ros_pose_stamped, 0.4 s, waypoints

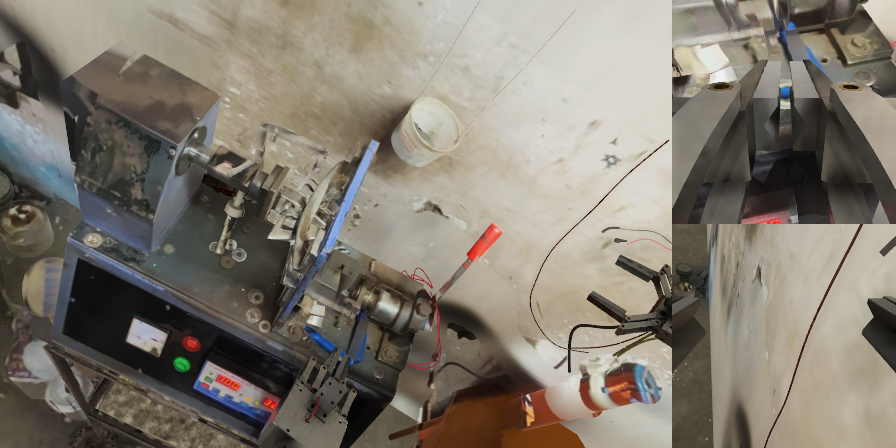R 250 -475 133, 92 0 -38, 14 -94 32, 82. L 426 12 64, 24 -79 -56, -96 -28 -2, 5. Camera 421 314 745, 22 -54 -81, -61 -72 31
right_pose: {position: {x: 0.2503, y: -0.4746, z: 0.1333}, orientation: {x: 0.818, y: 0.148, z: 0.547, w: 0.098}}
right_gripper: {position: 0.0817}
left_pose: {position: {x: 0.4260, y: 0.0124, z: 0.0643}, orientation: {x: 0.704, y: -0.533, z: 0.381, w: 0.274}}
left_gripper: {position: 0.0052}

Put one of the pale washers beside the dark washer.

right_pose: {position: {x: 0.2505, y: -0.4744, z: 0.1333}, orientation: {x: 0.818, y: 0.148, z: 0.548, w: 0.098}}
left_pose: {position: {x: 0.3785, y: -0.0482, z: 0.0441}, orientation: {x: 0.691, y: -0.561, z: 0.353, w: 0.287}}
left_gripper: {position: 0.0010}
